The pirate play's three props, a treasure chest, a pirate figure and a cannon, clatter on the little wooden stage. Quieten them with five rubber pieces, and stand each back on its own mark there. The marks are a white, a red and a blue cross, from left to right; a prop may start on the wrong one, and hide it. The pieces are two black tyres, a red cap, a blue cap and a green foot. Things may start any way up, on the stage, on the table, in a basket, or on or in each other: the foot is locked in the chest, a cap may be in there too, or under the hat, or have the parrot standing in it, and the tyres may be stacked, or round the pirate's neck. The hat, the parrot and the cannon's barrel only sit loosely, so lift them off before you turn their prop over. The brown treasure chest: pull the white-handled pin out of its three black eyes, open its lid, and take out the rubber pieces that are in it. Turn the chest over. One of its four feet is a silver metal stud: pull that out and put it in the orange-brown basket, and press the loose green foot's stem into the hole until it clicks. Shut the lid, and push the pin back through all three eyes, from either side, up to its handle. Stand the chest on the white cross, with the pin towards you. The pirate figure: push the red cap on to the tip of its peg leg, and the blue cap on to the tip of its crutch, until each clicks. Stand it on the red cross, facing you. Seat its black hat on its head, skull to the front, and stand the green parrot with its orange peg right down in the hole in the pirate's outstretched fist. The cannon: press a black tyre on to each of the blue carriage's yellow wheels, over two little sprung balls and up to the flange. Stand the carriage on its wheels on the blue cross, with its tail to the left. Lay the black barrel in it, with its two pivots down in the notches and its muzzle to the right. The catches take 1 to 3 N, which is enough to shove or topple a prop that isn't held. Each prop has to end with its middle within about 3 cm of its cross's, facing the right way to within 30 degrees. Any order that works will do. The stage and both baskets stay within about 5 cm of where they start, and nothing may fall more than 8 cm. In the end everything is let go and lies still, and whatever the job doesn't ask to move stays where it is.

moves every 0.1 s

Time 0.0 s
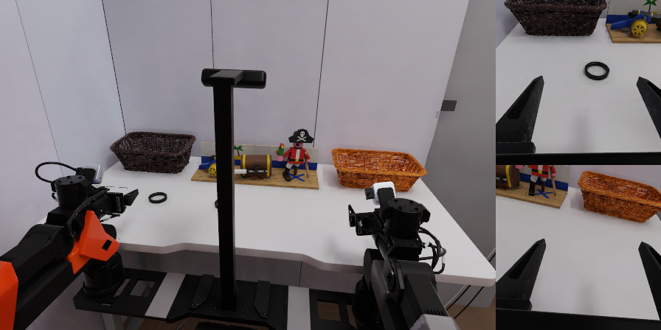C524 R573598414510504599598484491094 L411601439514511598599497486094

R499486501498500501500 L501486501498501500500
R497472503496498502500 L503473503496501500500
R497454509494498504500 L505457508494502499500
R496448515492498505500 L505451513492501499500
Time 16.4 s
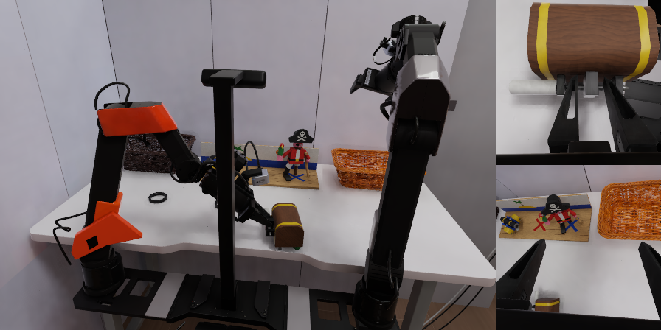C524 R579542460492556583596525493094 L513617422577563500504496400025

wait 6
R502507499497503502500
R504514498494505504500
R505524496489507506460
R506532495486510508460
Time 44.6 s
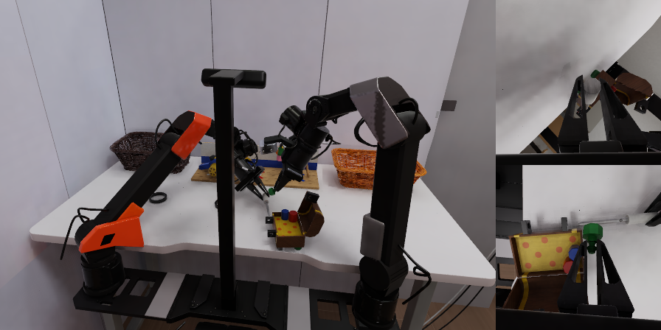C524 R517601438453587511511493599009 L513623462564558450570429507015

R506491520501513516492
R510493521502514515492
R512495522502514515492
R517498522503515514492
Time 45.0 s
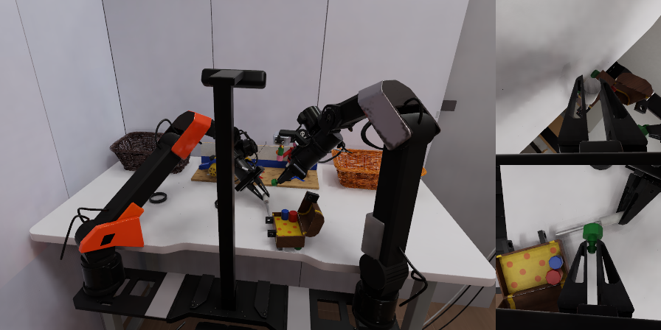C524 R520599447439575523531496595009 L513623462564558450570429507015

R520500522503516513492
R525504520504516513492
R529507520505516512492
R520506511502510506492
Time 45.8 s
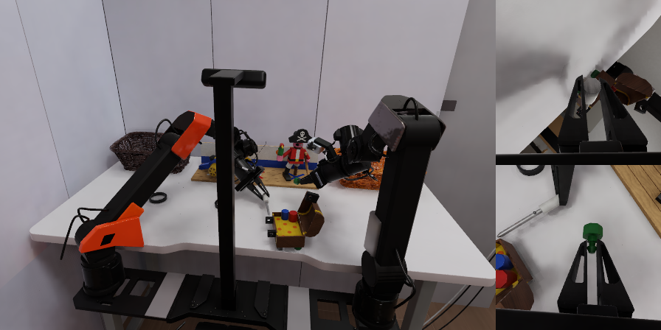C524 R538606459436556552562498578009 L513623462564558450570429507015

R525520505503511504492
R527524503501511504492
R519525501500508503492
R514525500500506502492
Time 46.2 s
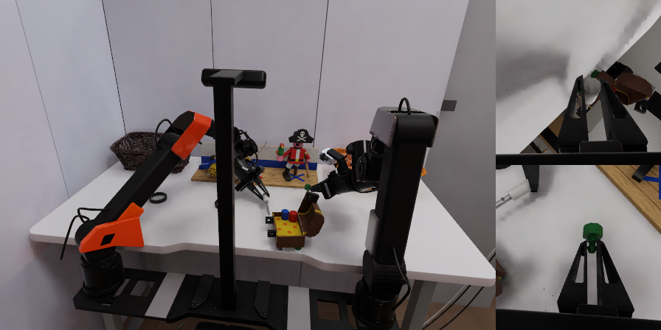C524 R547614461441551563572498570009 L513623462564558450570429507015

R507517498499503501492
R503513499
R501510501
R500512501
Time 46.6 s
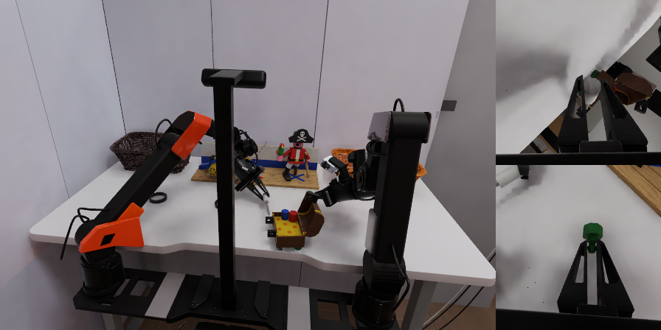C524 R548619460442551564573498568009 L513623462564558450570429507015

R500514499
R500509500
R500508500
R500506501
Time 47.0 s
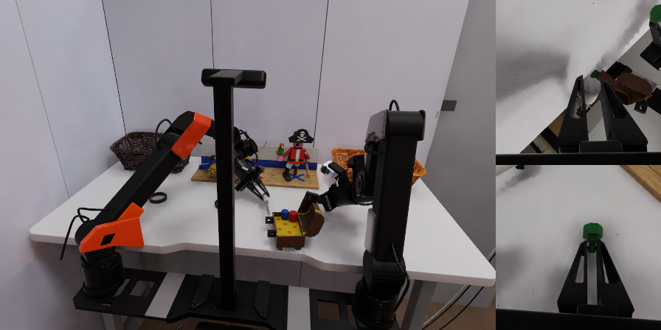C524 R548623460442551563573498568009 L513623462564558450570429507015

R500508500
R499505500
R500505500
R500506501
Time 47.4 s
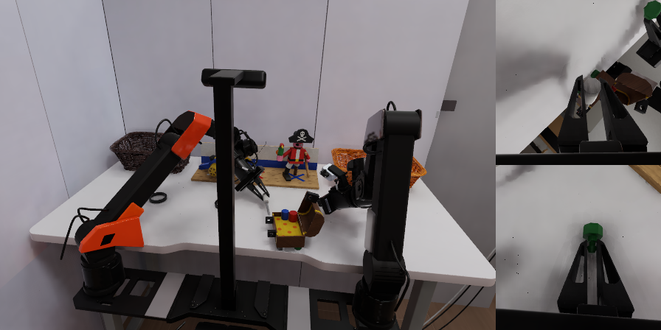C524 R548625460442551563573498568009 L513623462564558450570429507015

R499506501
R499504500499501501518
R500500501499501501518
R500499501500500500514
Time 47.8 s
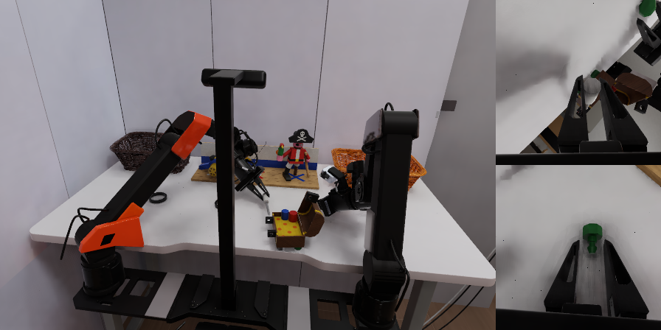C524 R548626460442551563573500568024 L513623462564558450570429507015

hold
R499498501
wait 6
R507495494
R513490487
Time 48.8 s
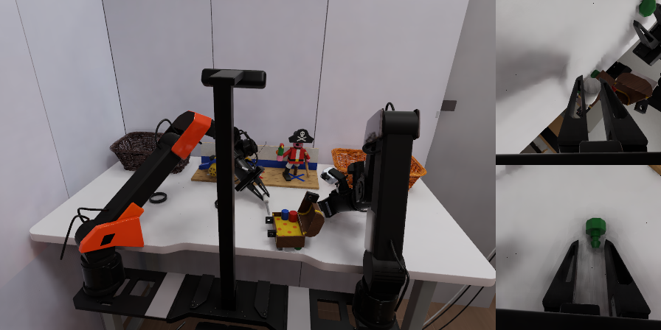C524 R549627458441552562573501568025 L513623462564558450570429507015

R518483484
R518479483
R506471492500498497517
R494464501498495493517
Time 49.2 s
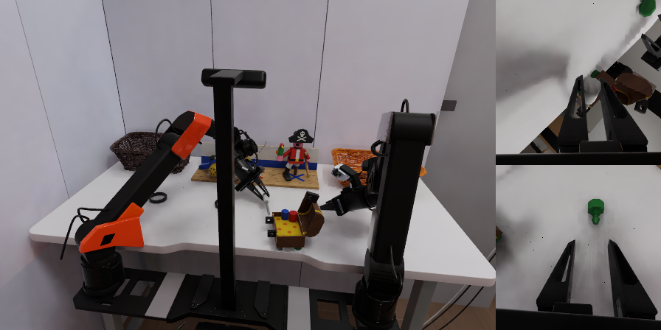C524 R554621452442557559573503569036 L513623462564558450570429507015

R478456506497492489509
R469455505495491487500
R465459498494489487500
R467465494493489487500
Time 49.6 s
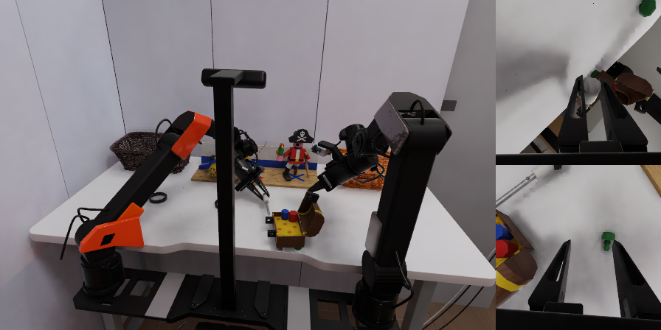C524 R544607453448572545564498577041 L513623462564558450570429507015

R471473489492490487500
R474477487492490487500
R478483484492490487500
R480488483492490486500
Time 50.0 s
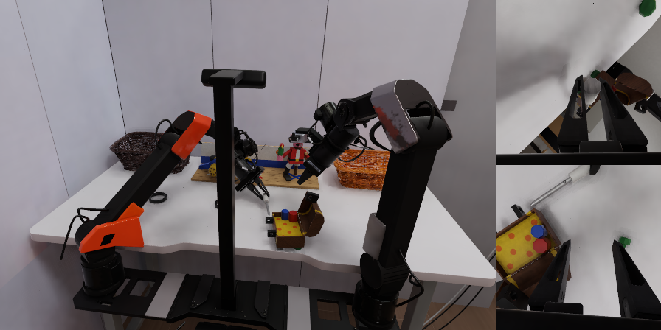C524 R535598447458586530553496585041 L513623462564558450570429507015

R483493483491490486500
R484495483491490486500
R487499485492490485500
R487501485493489485500
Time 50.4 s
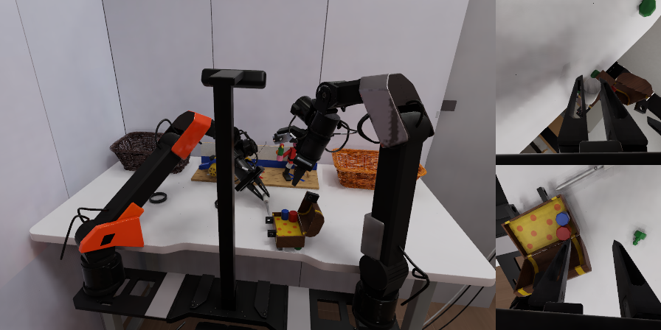C524 R530596440474595516540496591041 L513623462564558450570429507015

R488504486493489485500
R488506486492489485500
R488511487493489485500
R489514490494490486500
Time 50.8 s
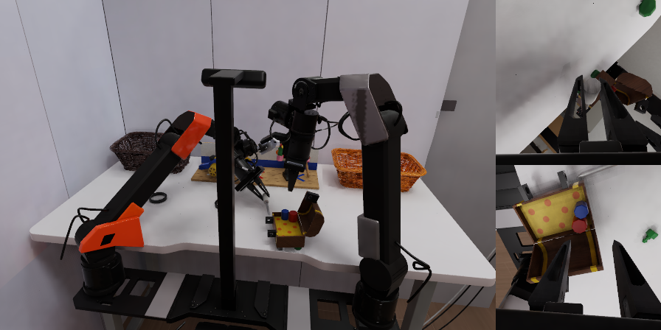C524 R526598434492600505526497597041 L513623462564558450570429507015

R492512493495493490500
R495511497497497494500
R497511498498498497500
R497511498
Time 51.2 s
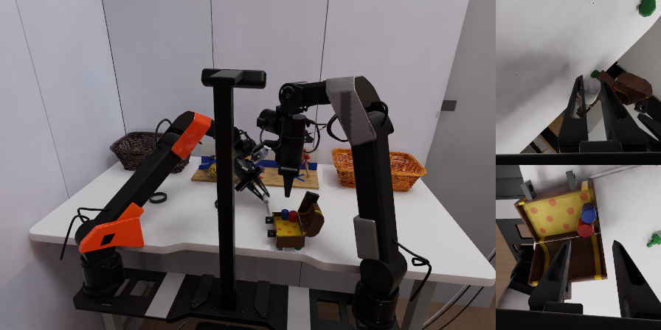C524 R524602433499600501521499598041 L513623462564558450570429507015

R498510498499499498500
R498510498499499498500
R499510498499498498500
R499510498499499498500
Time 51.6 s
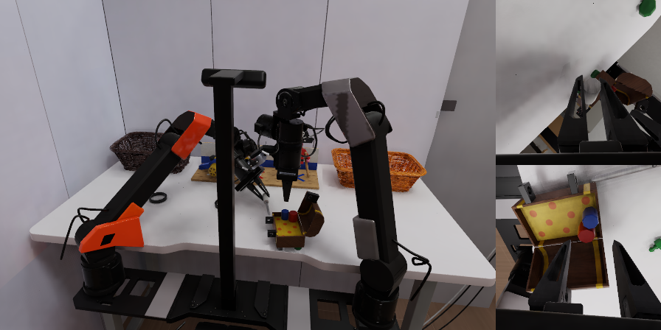C524 R524605433500600501520499598041 L513623462564558450570429507015

R499506499
R499504499
R500502500
hold
R500502499
hold
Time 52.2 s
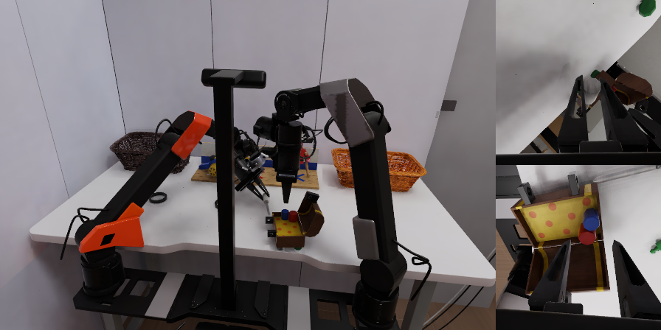C524 R524606432501600500519499598041 L513623462564558450570429507015

hold
hold
hold
R499510500499499499500
R499517500
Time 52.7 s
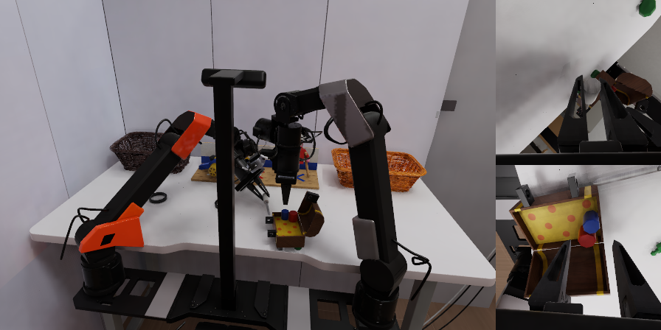C524 R523608433501600500519500598041 L513623462564558450570429507015

R500517500
R501514499
R501511500
R501510500
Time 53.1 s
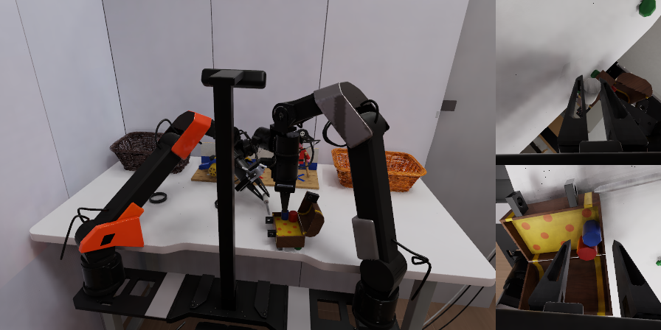C524 R523613433502600499519500598041 L513623462564558450570429507015

R501508500
R501506500
R501506500
R500507500
